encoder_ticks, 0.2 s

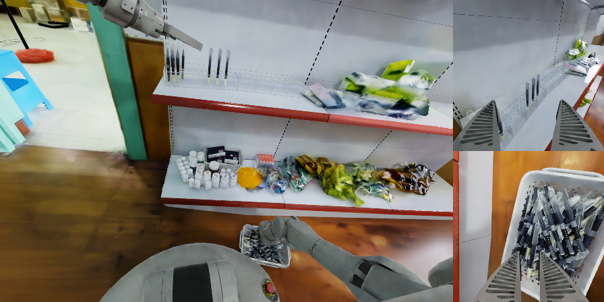R joints -48 -35 -33 -64 138 12 -34, 408 -363 115, 30 -2 -95, -95 7 -30, 35. L joints -26 38 43 -84 -58 58 -29, 727 -4 910, 53 -74 -41, -81 -59 0, 119. Base. Head -14 42. Camera 46 14 1047, 72 -23 -65, -19 -97 14
1502,1650,1676,1319,3622,2181,1665,35,1749,2481,2543,1095,1389,2707,1716,119,0,0,2048,1892,2526

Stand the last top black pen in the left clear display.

1499,1653,1676,1318,3622,2187,1677,17,1749,2481,2543,1095,1389,2707,1716,119,0,0,2048,1892,2526
